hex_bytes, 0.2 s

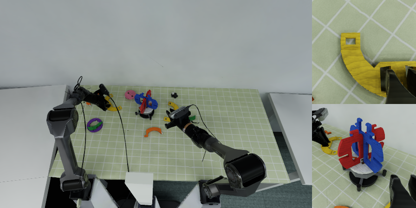R 87 771 466, -52 34 79, 83 -1 55, 15. L -285 927 611, 41 87 29, 58 0 -81, 17. Camera 944, 2 83 55, 100 -2 0

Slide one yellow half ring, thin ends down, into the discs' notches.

800800800800800800DB08278007BD7F88067FCFFF
